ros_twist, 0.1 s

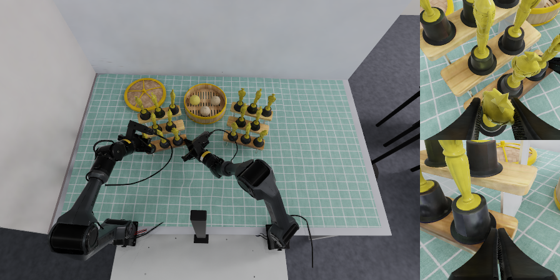R 388 81 69, 70 65 -29, 68 -74 -1, 0. L 335 237 185, 63 -25 -74, -36 -93 1, 28. Camera -89 -18 1022, 46 -1 -89, 2 -100 2

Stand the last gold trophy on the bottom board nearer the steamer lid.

right_twist: {linear: {x: 0.000, y: 0.000, z: 0.000}, angular: {x: 0.00, y: 0.00, z: 0.00}}
right_gripper: {position: 0.000}
left_twist: {linear: {x: 0.026, y: -0.006, z: -0.017}, angular: {x: 0.00, y: 0.00, z: 0.00}}
left_gripper: {position: 0.021}
